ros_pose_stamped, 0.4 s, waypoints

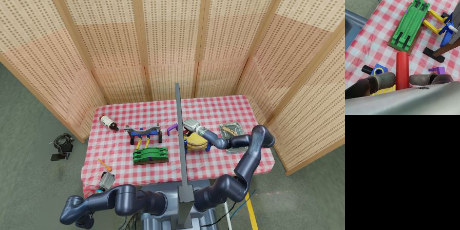R 410 -66 246, -16 54 -83, 89 45 12, 19, tips -10 94 115, -27 111 146, -30 76 98, -43 78 82, -58 81 72. L 207 477 40, 31 39 -87, 79 -61 0, 40, tips -2 88 122, 15 120 149, 17 78 90, 32 83 76, 51 85 69. Camera -151 23 1282, 56 -2 -83, -7 -100 -2
right_pose: {position: {x: 0.4102, y: -0.0657, z: 0.2456}, orientation: {x: -0.486, y: -0.824, z: -0.200, w: 0.214}}
right_gripper: {position: 0.0186}
right_thumb: {thumb_x: -0.0097, thumb_y: 0.0935, thumb_z: 0.1154}
right_index: {index_x: -0.0271, index_y: 0.1110, index_z: 0.1461}
right_middle: {middle_x: -0.0297, middle_y: 0.0764, middle_z: 0.0977}
right_ring: {ring_x: -0.0429, ring_y: 0.0783, ring_z: 0.0815}
right_little: {little_x: -0.0585, little_y: 0.0812, little_z: 0.0722}
left_pose: {position: {x: 0.2073, y: 0.4773, z: 0.0398}, orientation: {x: -0.868, y: -0.425, z: -0.232, w: 0.114}}
left_gripper: {position: 0.0398}
left_thumb: {thumb_x: -0.0024, thumb_y: 0.0883, thumb_z: 0.1224}
left_index: {index_x: 0.0152, index_y: 0.1196, index_z: 0.1486}
left_middle: {middle_x: 0.0168, middle_y: 0.0783, middle_z: 0.0904}
left_ring: {ring_x: 0.0318, ring_y: 0.0834, ring_z: 0.0758}
left_little: {little_x: 0.0505, little_y: 0.0855, little_z: 0.0685}

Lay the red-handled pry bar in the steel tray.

right_pose: {position: {x: 0.4657, y: -0.2077, z: 0.1910}, orientation: {x: -0.646, y: -0.680, z: -0.292, w: 0.190}}
right_gripper: {position: 0.0000}
right_little: {little_x: -0.0584, little_y: 0.0812, little_z: 0.0720}
left_pose: {position: {x: 0.2073, y: 0.4772, z: 0.0399}, orientation: {x: -0.868, y: -0.424, z: -0.232, w: 0.114}}
left_gripper: {position: 0.0393}
left_thumb: {thumb_x: -0.0025, thumb_y: 0.0888, thumb_z: 0.1217}
left_index: {index_x: 0.0151, index_y: 0.1197, index_z: 0.1486}
